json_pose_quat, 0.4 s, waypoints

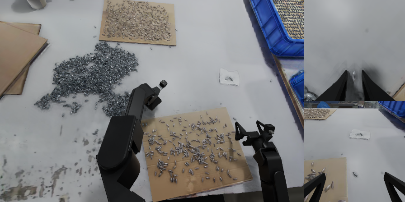R 444 -234 92, 94 0 -35, 0 -100 1, 99. L 601 182 13, 17 -21 -96, -77 -63 0, 24. Camera 259 284 820, 39 -12 -91, -8 -99 10
{"right": {"position": [0.444, -0.234, 0.092], "rotation": [0.004, 0.822, 0.002, 0.569], "gripper": 0.099}, "left": {"position": [0.601, 0.182, 0.013], "rotation": [0.060, 0.895, -0.424, 0.126], "gripper": 0.024}}

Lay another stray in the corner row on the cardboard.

{"right": {"position": [0.443, -0.235, 0.090], "rotation": [0.003, 0.822, 0.002, 0.569]}, "left": {"position": [0.596, 0.181, 0.007], "rotation": [0.060, 0.896, -0.422, 0.122], "gripper": 0.000}}
